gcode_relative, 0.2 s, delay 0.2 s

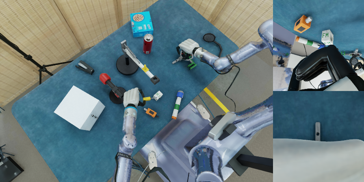R 440 -290 46, 6 39 -92, 99 -15 0, 33, tips -23 93 114, -43 118 139, -31 76 72, -48 78 65, -63 79 55. L 367 98 119, -43 -65 -63, 87 -48 -10, 15, tips 8 96 109, 30 110 137, 29 79 84, 44 75 72, 59 76 62. Camera 242 261 920, 22 -19 -96, -65 -76 0

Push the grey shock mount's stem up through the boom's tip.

T1 G91 G1 X0.0 Y0.0 Z0.0 A0.0 B0.0 C0.0 S40.2
T2 G91 G1 X3.5 Y22.0 Z0.4 A0.5 B-2.4 C-0.4 S0.0
